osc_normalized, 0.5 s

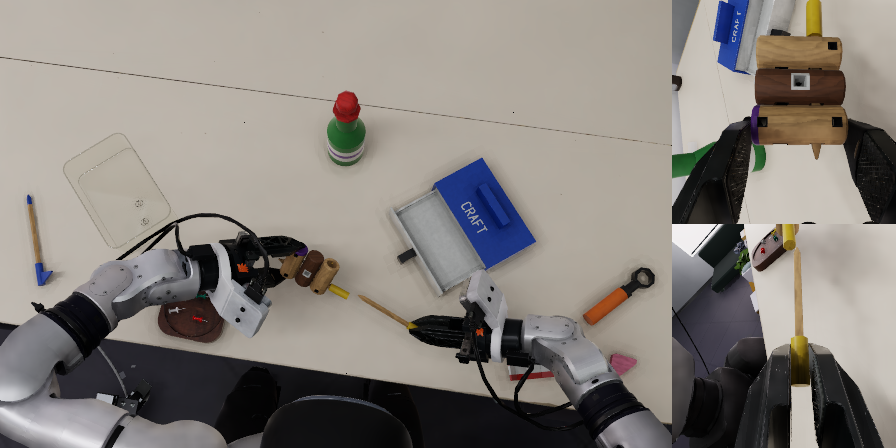R 199 -87 66, 2 94 -35, 78 -23 -58, 9. L 258 92 100, 32 -78 -54, -56 30 -77, 50. Camera 88 7 970, 25 3 -97, 14 -99 0

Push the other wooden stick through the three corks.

[0.034, 0.082, 0.013, 0.004, -0.003, -0.003, 1.00, -0.010, 0.000, -0.014, 0.022, -0.126, -0.056, 0.79]
